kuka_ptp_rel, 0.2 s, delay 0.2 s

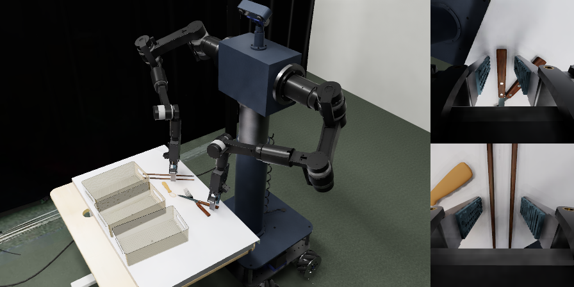R joints -26 63 -91 62 80 108, 387 -169 18, 6 -5 -100, -66 -75 0, 55. L joints 25 62 -95 114 -73 -7, 363 109 22, 6 -12 -99, 89 46 0, 36. Torso joints 189. Base. Camera 1209 1198 1280, -51 -65 -56, -79 62 0

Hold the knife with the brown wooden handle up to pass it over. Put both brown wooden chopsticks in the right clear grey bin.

R: PTP_REL {A1 0.06, A2 0.00, A3 -0.02, A4 0.08, A5 0.01, A6 0.06}
R: GRIP(0.0)
L: GRIP(0.0)
